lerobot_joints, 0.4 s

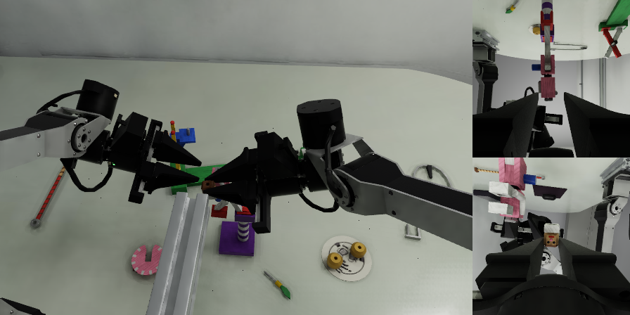R joints 34 80 48 2 -52 -31, 225 29 250, 0 95 -32, -99 -3 -10, 19. L joints -11 87 55 -24 66 55, 280 69 219, 3 -94 -33, 100 3 1, 32. Camera -122 -37 708, 66 5 -75, 8 -100 0
{"right_j1.pos": 33.9, "right_j2.pos": 80.4, "right_j3.pos": 48.5, "right_j4.pos": 1.9, "right_j5.pos": -52.1, "right_j6.pos": -31.1, "right_grip.pos": 21, "left_j1.pos": -10.9, "left_j2.pos": 87.3, "left_j3.pos": 54.6, "left_j4.pos": -24.4, "left_j5.pos": 66.5, "left_j6.pos": 55.4, "left_grip.pos": 36}

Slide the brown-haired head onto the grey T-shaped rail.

{"right_j1.pos": 30.1, "right_j2.pos": 82.7, "right_j3.pos": 46.0, "right_j4.pos": 12.7, "right_j5.pos": -58.3, "right_j6.pos": -22.9, "right_grip.pos": 0, "left_j1.pos": -11.9, "left_j2.pos": 87.9, "left_j3.pos": 54.2, "left_j4.pos": -23.6, "left_j5.pos": 67.1, "left_j6.pos": 55.7, "left_grip.pos": 38}
